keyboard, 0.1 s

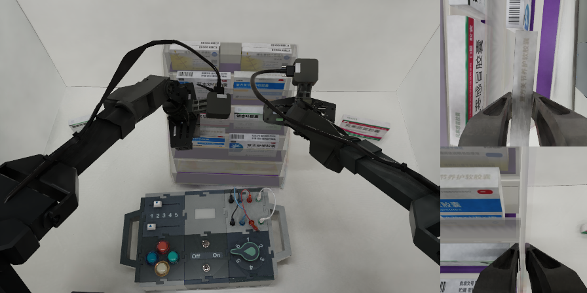R 169 635 467, 3 71 70, 100 -1 -4, 4. L -62 658 418, 26 95 17, -3 18 -98, 17. Camera 862, 0 87 50, 100 0 0

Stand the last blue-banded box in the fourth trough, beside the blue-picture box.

R> x4 L> f4 x5
